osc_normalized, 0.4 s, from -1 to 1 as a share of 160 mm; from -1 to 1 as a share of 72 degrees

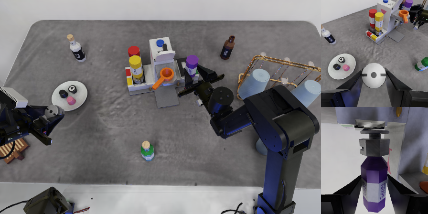R 465 -96 124, 90 43 1, -43 90 -2, 41. L 234 294 225, 65 -45 -61, -56 -83 1, 39. Camera -1 -3 726, 46 2 -89, 2 -100 -1

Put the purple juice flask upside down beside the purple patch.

[0.026, 0.014, -0.054, -0.002, 0.004, 0.000, 0.99, 0.000, 0.000, 0.000, 0.000, 0.000, 0.000, 1.00]
